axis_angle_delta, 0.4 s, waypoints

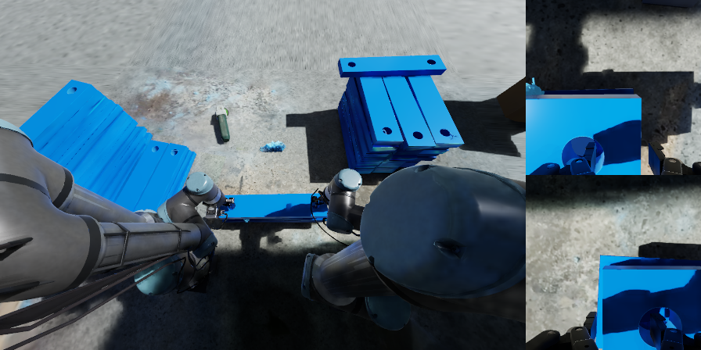R 314 -230 143, 0 0 -100, -11 99 0, 56. L 264 240 143, 0 -1 -100, -10 99 -1, 55. Camera 84 -10 968, 40 9 -91, 10 -99 -5

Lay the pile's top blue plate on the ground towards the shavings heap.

right position: 0.0 0.0 -1.5; rotation: 0.38 0.82 -0.42 0.1; gripper: 5.6
left position: 0.0 0.0 -1.5; rotation: 0.39 0.39 -0.84 0.1; gripper: 5.6
